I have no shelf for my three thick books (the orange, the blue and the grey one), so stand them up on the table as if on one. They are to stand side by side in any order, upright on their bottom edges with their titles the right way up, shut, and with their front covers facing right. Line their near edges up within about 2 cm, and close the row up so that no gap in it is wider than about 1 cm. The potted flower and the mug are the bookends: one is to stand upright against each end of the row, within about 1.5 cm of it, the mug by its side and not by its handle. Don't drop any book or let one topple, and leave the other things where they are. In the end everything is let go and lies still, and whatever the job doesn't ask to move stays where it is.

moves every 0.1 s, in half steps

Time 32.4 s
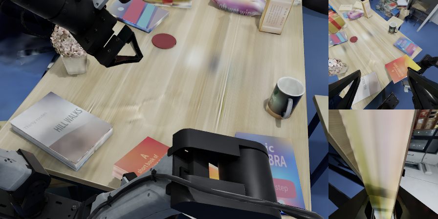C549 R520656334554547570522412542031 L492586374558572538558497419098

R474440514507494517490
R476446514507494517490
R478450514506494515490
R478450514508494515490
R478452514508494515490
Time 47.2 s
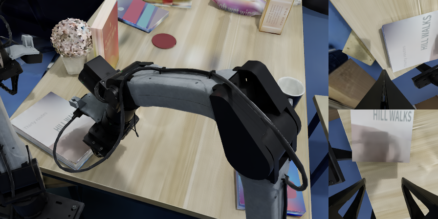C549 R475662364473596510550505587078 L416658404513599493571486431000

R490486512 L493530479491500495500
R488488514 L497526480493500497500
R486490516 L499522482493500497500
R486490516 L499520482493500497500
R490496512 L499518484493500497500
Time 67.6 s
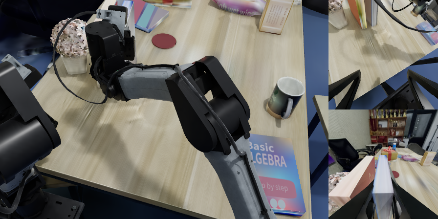C549 R480624437507509599600499493029 L444642376558571538574473438098

R462534504496476513518
R462534504496476513518
R462534502496476513515
R463538498494476511500
R461538482494476511500
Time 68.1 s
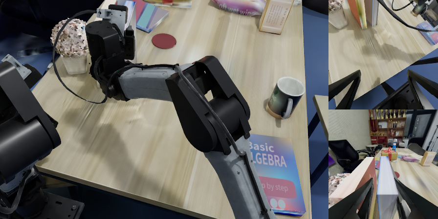C549 R480623437507508599600500493045 L444642376558571538574473438098

R458536466494476511500
R459538448493478509500
R458536438491478509500
R456534438491478509500
R459534446491478509500
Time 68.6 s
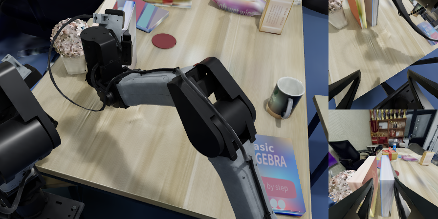C549 R478622429506508600600501494045 L444642376558571538574473438098

R467538455493480509500
R466542463493480507500
R467544469491480507500
R467542471491478507500
R467538469491478507500
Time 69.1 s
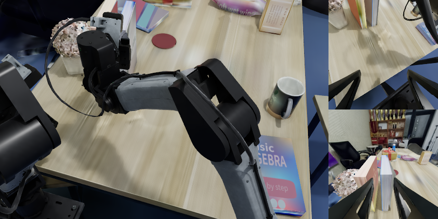C549 R478621425506507600600502493045 L444642376558571538574473438098

R467538469491478507500
R465540469491478507500
R466544475491478506500
R469548481491478506500
R469550483491478506500
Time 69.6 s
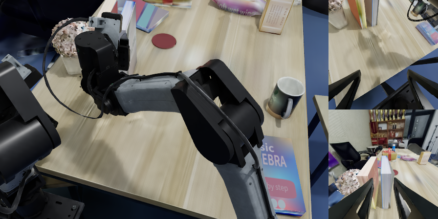C549 R477619422506507600600502493045 L444642376558571538574473438098

R467550485491478506500
R467546485491478506500
R467546485491478506500
R466538489493478507500
R469526495495480507500
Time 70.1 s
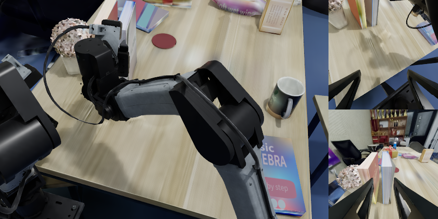C549 R476624420503510599600503496045 L444642376558571538574473438098

R475516498497484505500
R482510499496488503500
R488506500498492500500
R494504499
hold
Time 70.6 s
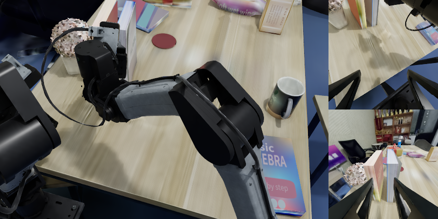C549 R473625420497511599600506503045 L444642376558571538574473438098

hold
hold
hold
R521506493493496497460 L517504503496506503481
R540510484486490498460 L535506505492510503481
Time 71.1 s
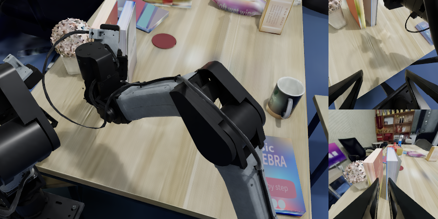C549 R474628418495515599600503504011 L445642376559572537572473436084

R559510476478482501479 L553510504485512504491
R569500475475478510500 L561514501479510505500
R561496486480482513500 L546514499478504503500
R556502485480482511500 L542514499481504505500
R557516479477480506500 L545516503487510508500
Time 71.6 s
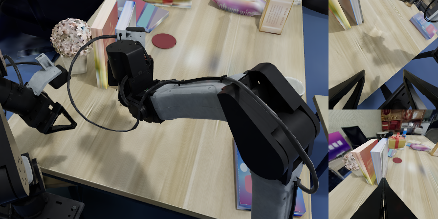C549 R487629411483531594599505516000 L458644376560577524564472429080

R565520478474482504500 L547514503489512510500
R570514479476482504500 L549514502491512509500
R569512477476482504500 L549514502492514511500
R569516475476482502500 L551514502494514511500
R567518475476482500500 L551514502494514511500
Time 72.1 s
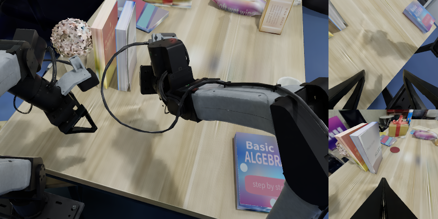C549 R503633405475548584597509523000 L471646376559580513553474419080

R567520473475480498500 L553516504496512513500
R569522473477480496500 L553516504496512513500
R569520473479480495500 L553514504498512512500
R568522471479480495500 L556512505500512512500
R566522471481480493500 L558506509504512512500
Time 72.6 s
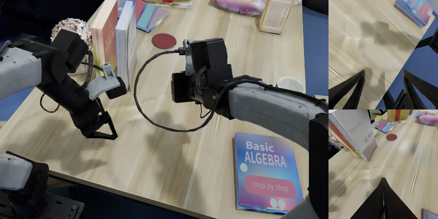C549 R520638398471563572595512528000 L484650374555584503542475413080

R568522471481480493500 L560502511506512511500
R568522471481480493500 L565496514508512511500
R571520473483480493500 L569490515512512510500
R569520473485478492500 L571490515513512508500
R571518473485478492500 L573490515513512508500
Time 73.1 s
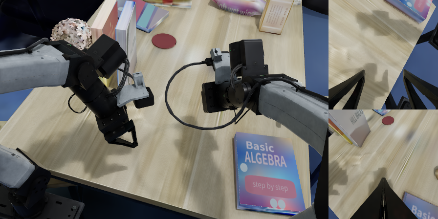C549 R537644390469575558594513532000 L498653371549587497531479407080

R571518473485478492500 L575492514513512508500
R543504487493482495500 L555488518513506504500
R543498493497482496500 L555488516513506504500
R555498489495484497500 L565488514515510504500
R575500486491486495500 L581490512515514504500
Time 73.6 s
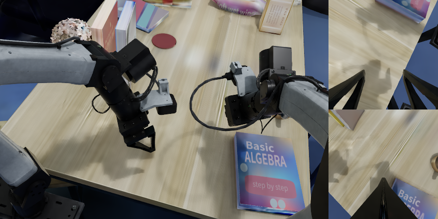C549 R549649382468583546592515536000 L509654369544590495523483404080

R551492500499486496500 L561490513512508502500
R549492504499484496500 L561490513514508502500
R560504495491484497500 L571490511514510502500
R577510488489486496500 L584492509515514504500
R555504499495486497500 L565492512514510502500
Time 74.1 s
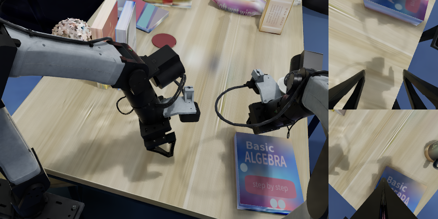C549 R562651376468587537591517538000 L520656367539592494515487402080

R554502497495484497500 L567492512514510502500
R564504492491484497500 L574492509514510502500
R581512485489486498500 L586496505514514502500
R560508497495486497500 L564496506512510502500
R560508495496486499500 L564496506512510502500
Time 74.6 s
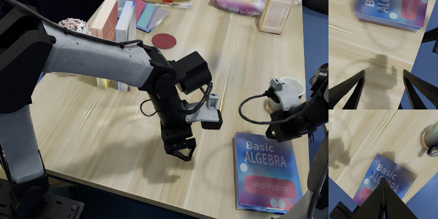C549 R573654370467591527589520540000 L531657366536593494508491401080

R567508487490486500500 L572496505512512502500
R582516479486486500500 L583500501513514504500
R563512490491486497500 L563500502511512502500
R565514486491486497500 L563500502512512502500
R566512481488490500500 L565498500511514502500
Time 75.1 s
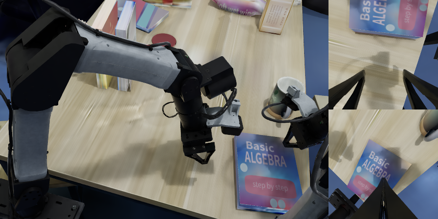C549 R584656364465592516587526542000 L542658364532594494501494400080

R572516479486492500500 L570500497511514502500
R566516483488492500500 L561502499511514502500
R549512492494492499500 L545500501510510500500
R543510493494494499500 L541498502510510498500
R537510492492494501500 L539498502508508501500
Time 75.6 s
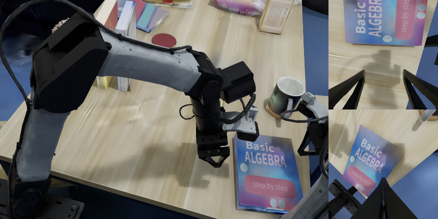C549 R592657360463593508586531541000 L550659363530595494496495400080

R540510494492496501500 L541500502508508501500
R538512494494496501500 L538502500508508499500
R536510494494496501500 L535500501508508499500
R534510495494498501500 L535500501508508499500
R534510497494498501500 L535500501508508499500
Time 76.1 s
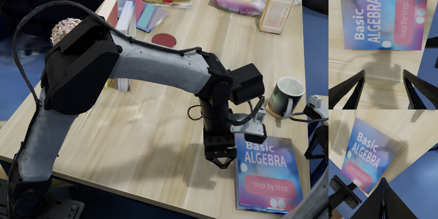C549 R596658358462592504585534540000 L554660362529595493494495400080

R532510495494498501500 L532500499508508501500
R528510498 L526500500508508501500
R522510501 L525498502508506499500
R518508501 L521498503508506499500
R519508503 L521498503508504499500
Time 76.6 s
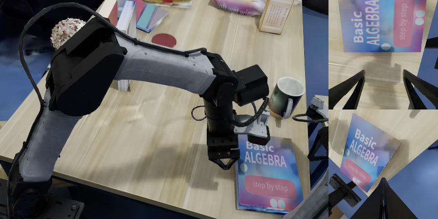C549 R598658357462592502585534540000 L555660362528596493492495400080

R517508503 L519500503508504499500
R517508503 L519500503508504499500
R512506500 L514500502506504499500
R508502501 L511498502
R504500501 L507498503
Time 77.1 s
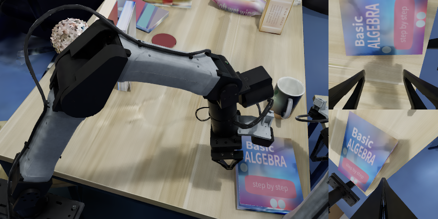C549 R600659358462592502585535540000 L557660362528596496490498400080

hold
hold
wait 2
R502530498 L509528494
R503560495 L519554489500498498500
R500564490 L514558488
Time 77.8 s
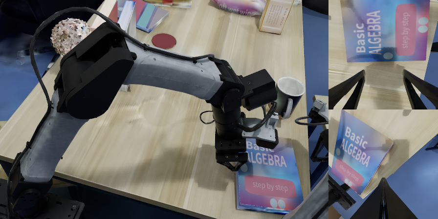C549 R601663359463593503585533541000 L562662362532595497489500401080

R487564482493500505500 L494568489497496507500
R484560486494500503500 L485570494495494509500
R478548489 L487560496497494509500
R472534488495500505500 L489546494495494509500
R458520492497500509500 L506526489496496503500
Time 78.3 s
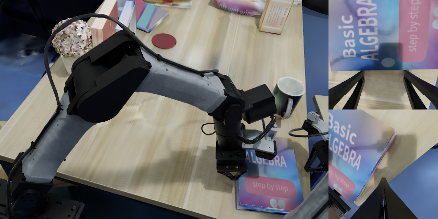C549 R601672357462593502585534540000 L563671361530595497489500401080

R443514499500500514500 L526514484495498497500
R436508504501500518500 L534500484494500491500
R439502510505502519500 L542488483494502485500
R437500510503504516500 L516486485494496487500
R421500514499506518500 L498488486494492489500
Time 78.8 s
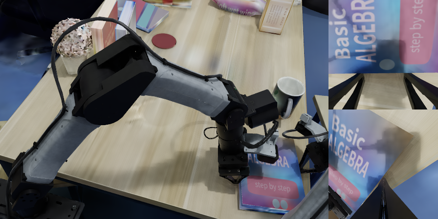C549 R597673358460592501584536541000 L564674360530595497490500400080

R392498519495506519500 L468490487494480491500
R364496524491508522500 L441484487495468493500
R377494517494508523500 L454472489494474491500
R379492513494508523500 L456470491496472488500
R372490512491508522500 L454470491500468486500
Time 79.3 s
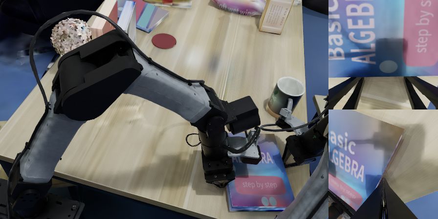C549 R585674362461592495585538538000 L553676360529596500505498400080

R382490509494506523500 L460470492500472488500
R380488507492506524500 L458470492500468490500
R375488506491506522500 L458470492502464486500
R359488504487504520500 L444468489502456486500
R353488503485504521500 L441470487504450485500
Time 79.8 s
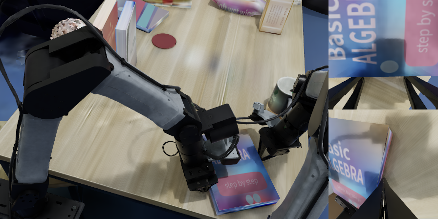C549 R570675365462592488584539537000 L539676357528596506525499403080

R382488494489508520500 L465468493504460485500
R383488492487508518500 L469468495506458485500
R377488491485506519500 L465468495505454483500
R389488491487504518500 L472468502508460485500
R387488490485506519500 L472470502507456483500
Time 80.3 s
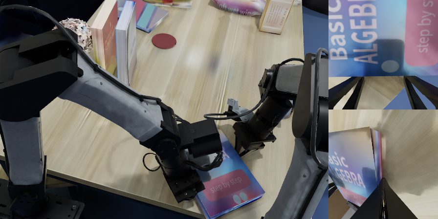C549 R557674367465592482585539535000 L528676352526596511544499410080

R381488488482506517500 L470470501509450482500
R362490487480504515500 L459470496509440482500
R359492482476506514500 L459472494509436482500
R360494476474506512500 L461472494511436482500
R364494471473508510500 L463474496511436482500
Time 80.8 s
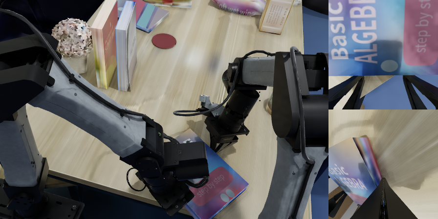C549 R540674368471592475586537536000 L517675345521596519567500425080

R367494466475508508500 L465476499511438482500
R373494463475508508500 L468478503513438482500
R376492459475508506500 L468480505513438482500
R375494455474508504500 L468482505516438483500
R377494451476506504500 L467482507516442485500
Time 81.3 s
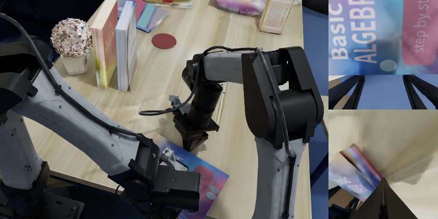C549 R522674368477592469588533535000 L507674337515596524585500448080

R378496446476504502500 L469484507519446489500
R399496447476502504500 L478484514519458489500
R417496448478502503500 L489484520519466489500
R442496453481506507500 L503484530519476489500
R455496457483506509500 L508484535519482489500
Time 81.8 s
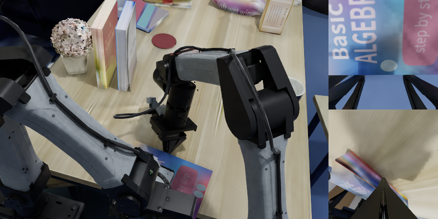C549 R512674366482592465588531535000 L501674332510596527593501462080

R477498483492506503500 L504486514509488493500
R493500505500504498500 L499488494499492496500
R495500507 L499490492499492494500
R498492514 L494486485499494496500
R503484520 L487480480499494496500
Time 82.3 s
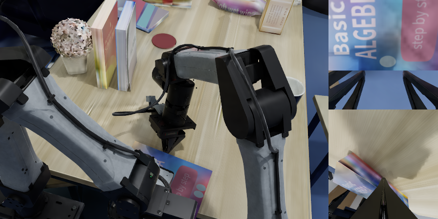C549 R511673367482592464589530534000 L501673330509596527593501463080

R504452526 L488444478499494496500
R508424527 L493412479499492494500
R505442521506500501500 L506424485496492486500
R501472516509498503500 L511456492496492485500
R501490504 L498484502499494492500
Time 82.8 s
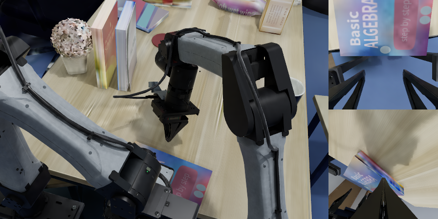C549 R512664370482591463589531533000 L500663327510596527593501464080

R500490502 L494490503499494496500
R500490502 L496490503499494496500
R500490502 L496490503499496496500
R500490502 L498490502499496494500
R500490502 L498492502
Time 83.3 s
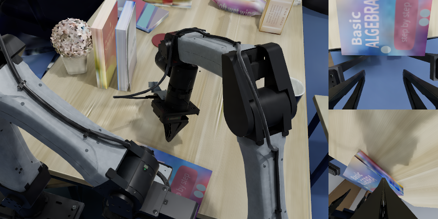C549 R512664370483592464589530533000 L500662327511596526594499466080

R500490502 L496498503
R500492500 L496502503
R500496500 L497504505
L497504505
R501502496 L497504505
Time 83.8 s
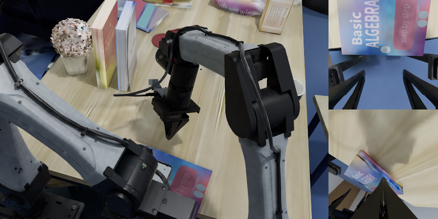C549 R512662370482592465589530534000 L500662327512596527594498466080

R501504496 L497504505
R500504498 L496504503
R501504496 L496504503
R501502496 L496504503
R501502496 L496504503
R500502498 L498502502
L498502500
hold
R499500492501500496540 L494474501500504498519
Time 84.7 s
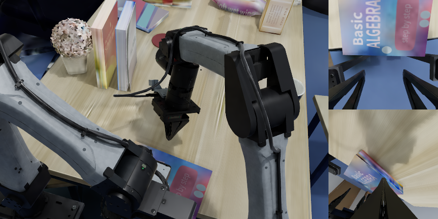C549 R512663370482592465589530534009 L499662327511596527594499466084

R497500484505498493540 L488448502499508496519
R497496480508498489540 L490422502496514490509
R493492479510496488539 L500406498495518483500
R490492477512496486528 L505400495493520481500
R494496487509500491509 L511428492496516485500
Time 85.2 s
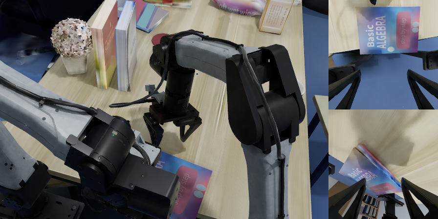C549 R512662366489594468589523539078 L494648329517595525592494461098

R494496485509500491500 L507430495496514486500
R491496483509500491500 L498424500496514488500
R488494476511498490500 L496404501493516483500
R487494484509498493500 L506424497493514483500
R489494483509498493500 L504428499493514483500
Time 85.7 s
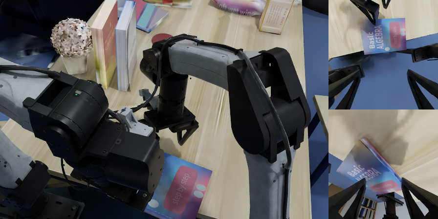C549 R511661362494596473589518543078 L492636330525594522588487454098

R489494481511498490500 L497424507494514487500
R486494474511496490500 L491406509491516481500
R487494484509498493500 L500426502491512483500
R489496483509500493500 L496428503491514483500
R489496480511498492500 L493426507494516485500
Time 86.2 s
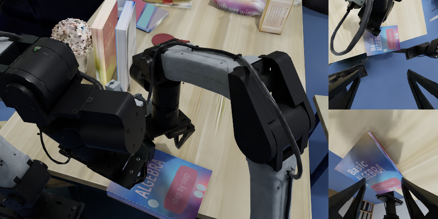C549 R509661357499597477587512547078 L490623333534592519584479449098

R485494472513496492500 L489408510491518479500
R487494482511498494500 L494428503493514483500
R487496484511498492500 L494432503496516485500
R487498480511498490500 L491428507496518485500
R483496470513494490500 L488410512495518479500
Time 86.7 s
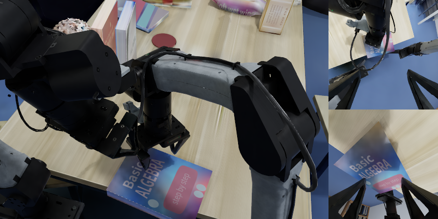C549 R506660351505598483585505553078 L487609337545588515578469445098

R483494468517494489500 L484402513500522474500
R483494470519494489500 L485404510504526473500
R483496470518494487500 L487406510506526473500
R485498470520494485500 L488408514512528476500
R485500468524492484500 L488408516518528475500
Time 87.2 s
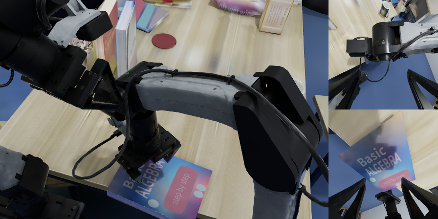C549 R503659343513599493579494561078 L484590344562577515567458439098

R487500470524492484500 L492416513523530478500
R485502468529490481500 L493424521532530483500
R486504466535488478500 L496426529538530486500
R489510467541486477500 L502450538542530495500
R492512475545488477500 L509470541541532506500
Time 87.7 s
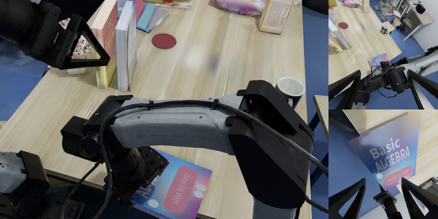C549 R500661334525596513567473569078 L479577355568567530563468430098

R496516485547490476500 L509498545534534513500
R498520490549490476500 L508514551529532516500
R503526495547490476500 L501532544523534517500
R504528499547492476500 L498548541515534518500
R501520506540494484500 L503540530510530513500
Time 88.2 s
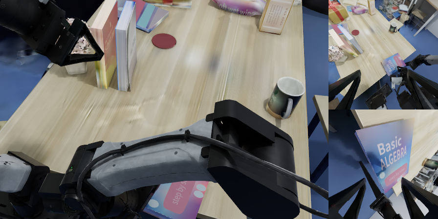C549 R500664330535585539554448566078 L475583367559572537563487424098

R501520508538494486500 L500542526505528507500
R503520506538492486500 L492548528503524506500
R503520504536492486500 L490548526503522504500
R503522504536492486500 L488550524502522502500
R501520504537492488500 L481552523504522501500
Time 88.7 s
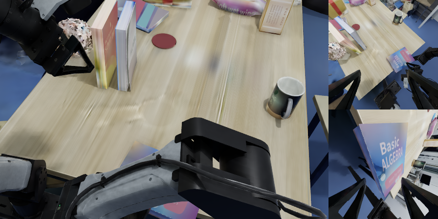C549 R501667330538574556545432558078 L470595374554577534561492421098

R500522502535490488500 L479552524504520499500
R506522501532490487500 L477552522506518499500
R508520501530490485500 L477550522508516497500
R508518501528492483500 L479544524507514495500
R508516499524492486500 L483532523509512494500
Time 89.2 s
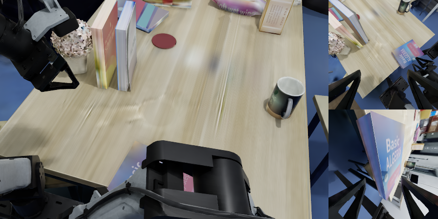C549 R502670329541561568534421550078 L461609377551580532560493421098

R502512502519494491500 L497512519511512492500
R502510502517494491500 L499508518511510492500
R504510501515494490500 L497508519509508493500
R504512499515494490500 L495510519507506493500
R504512499513496490500 L497506519507506493500
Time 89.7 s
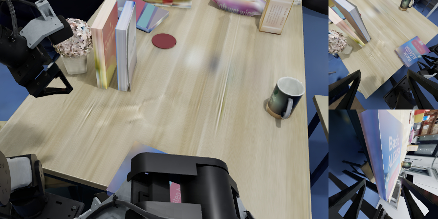C549 R503671329542555573530416546078 L458613379549580533559497420098

R504510499511496492500 L499504518507506493500
R504510499511496492500 L499504518507504491500
R504510499511494492500 L499504516507504491500
R504512499511494490500 L499504516507504491500
R504510499509496493500 L503500516507504491500
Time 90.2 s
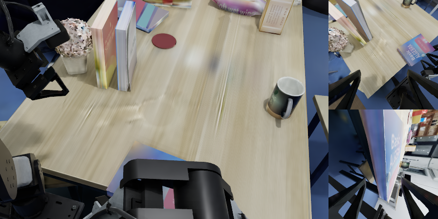C549 R504672328542552574527415545078 L455616380548581534560498420098

R502508500509496493500 L506496515507504491500
R502506502509496494500 L508494513504504489500
R500508502507496495500 L510492513504504489500
R500508502507496495500 L510492513504504489500
R500506500505498495500 L510492511504504489500
